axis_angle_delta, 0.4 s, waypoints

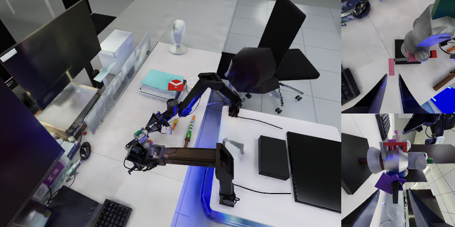R 474 70 117, 56 83 -1, 0 1 100, 61. L 441 274 157, 43 -31 -85, -53 -84 3, 24. Camera 201 627 1023, 16 -60 -79, -97 -26 0

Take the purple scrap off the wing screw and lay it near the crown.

right position: -0.6 0.3 0.4; rotation: 0.40 0.40 0.82 2.5; gripper: 6.2
left position: 0.0 0.0 0.0; gripper: 2.5
